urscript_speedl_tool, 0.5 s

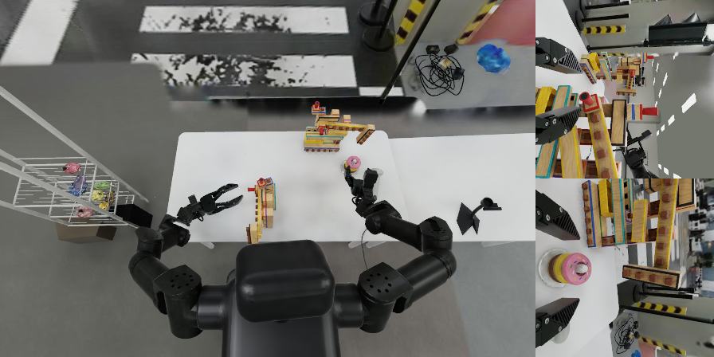R 426 1185 521, 14 46 88, 99 0 -15, 83. L -138 1143 391, 90 0 44, 44 0 -90, 49. Camera 1337, -1 93 37, 100 1 0

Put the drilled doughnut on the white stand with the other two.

halt
